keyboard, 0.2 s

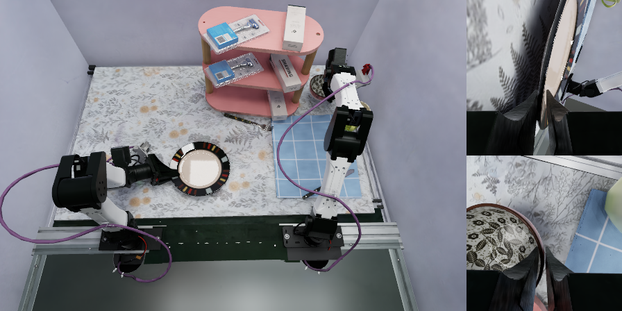R 412 888 723, 49 80 35, 28 24 -93, 7. L -191 952 411, 82 40 40, 35 -92 18, 9. Camera 970, 2 89 46, 100 -2 0

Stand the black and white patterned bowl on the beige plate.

R> a5 r8 s37 k1 x7 L> x9
